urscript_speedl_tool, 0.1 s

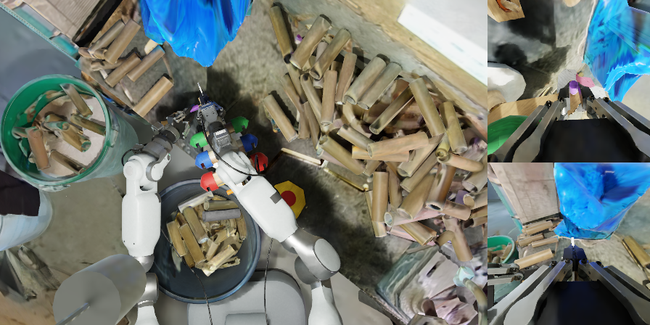R -137 1074 317, -34 37 86, 93 0 37, 4. L -173 1129 275, 43 53 73, -26 -70 66, 15. Camera 1321, 0 100 8, 100 0 0

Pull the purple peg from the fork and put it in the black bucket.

speedl(in_tool([0.000, 0.000, 0.000, 0.00, 0.00, 0.00]), a=5) # right
rq_move(255) # right
speedl(in_tool([0.025, -0.004, -0.025, 0.00, 0.00, 0.00]), a=5) # left
rq_move(255) # left
